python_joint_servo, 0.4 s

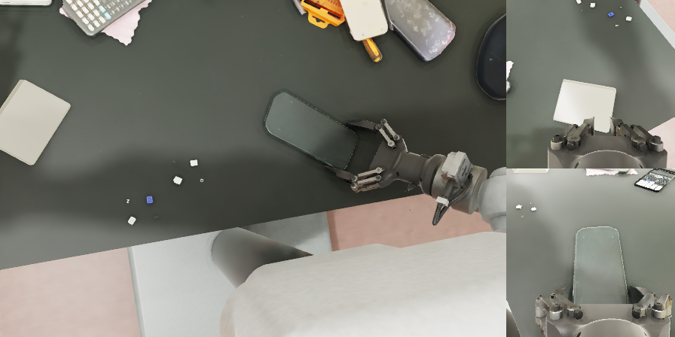R joints -9 13 -103 119 40 11 20, 210 -152 8, 42 57 -71, 81 -59 0, 89. L joints 119 14 -46 -89 -9 -32 46, 305 426 86, -12 -38 -92, -89 45 -7, 25. Camera 172 188 859, 2 -20 -98, -15 -97 20
right.servo_j([-0.164, 0.230, -1.796, 2.070, 0.701, 0.197, 0.357])
right.gripper.move(0.089)
left.servo_j([2.073, 0.250, -0.808, -1.558, -0.165, -0.554, 0.808])
left.gripper.move(0.025)

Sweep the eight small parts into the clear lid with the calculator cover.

right.servo_j([-0.169, 0.243, -1.797, 2.059, 0.706, 0.204, 0.363])
left.servo_j([2.288, 0.421, -0.857, -1.469, -0.031, -0.626, 0.670])
left.gripper.move(0.024)
